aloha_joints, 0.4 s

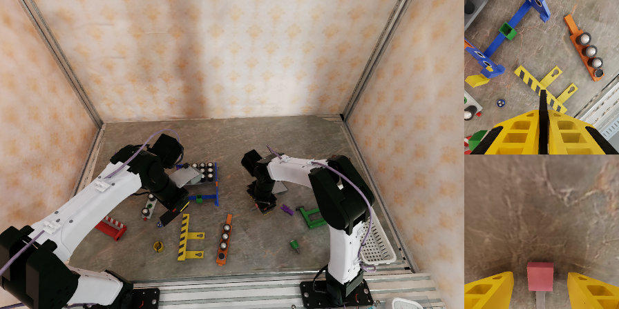R joints 31 113 72 -47 -1 93, 299 -117 14, 1 3 -100, -88 -47 -2, 45. L joints -26 82 73 -70 11 15, 226 139 181, 8 -26 -96, -71 -69 13, 6. Camera -119 16 833, 62 -4 -78, -5 -100 2
[-0.454, 1.425, 1.272, -1.221, 0.200, 0.255, 0.06, 0.544, 1.981, 1.250, -0.817, -0.017, 1.630, 0.48]

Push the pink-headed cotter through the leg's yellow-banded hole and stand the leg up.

[-0.454, 1.425, 1.272, -1.221, 0.200, 0.255, 0.00, 0.544, 1.983, 1.246, -0.809, -0.007, 1.630, 0.00]
